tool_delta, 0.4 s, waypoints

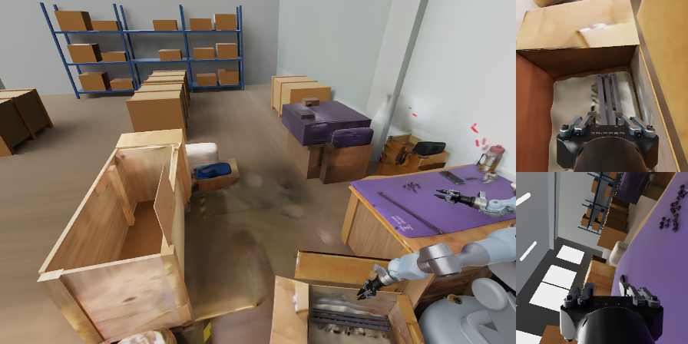R 1194 955 1278, -81 6 59, 23 95 23, 44. L 575 1324 783, -51 86 1, 24 13 96, 29. Camera 1718, 0 53 85, 100 0 0

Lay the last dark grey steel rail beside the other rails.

R500500500500500500502 L558552361492498517501
